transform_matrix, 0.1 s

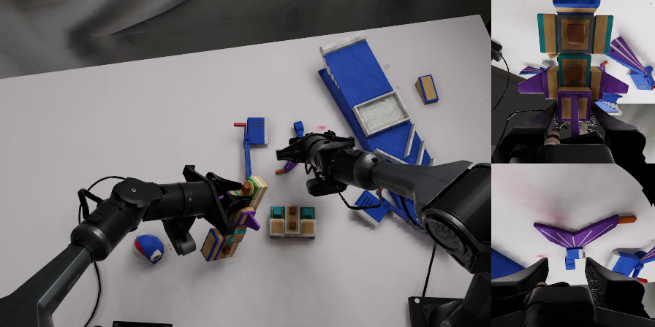R 395 -95 49, 59 8 -80, -8 100 4, 48. L 244 60 171, 21 -74 -64, 84 47 -26, 31. Camera -4 -1 843, 42 6 -91, -8 -99 -10
right matrix: -0.800 -0.082 0.594 0.395 -0.045 0.996 0.078 -0.095 -0.598 0.036 -0.801 0.049; gripper: 0.048
left matrix: -0.491 0.845 0.214 0.244 0.483 0.468 -0.740 0.060 -0.725 -0.260 -0.638 0.171; gripper: 0.031

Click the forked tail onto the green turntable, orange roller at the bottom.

right matrix: -0.782 -0.158 0.603 0.397 -0.111 0.987 0.115 -0.081 -0.614 0.023 -0.789 0.051; gripper: 0.049
left matrix: -0.534 0.812 0.234 0.244 0.419 0.495 -0.761 0.054 -0.734 -0.308 -0.605 0.180; gripper: 0.000
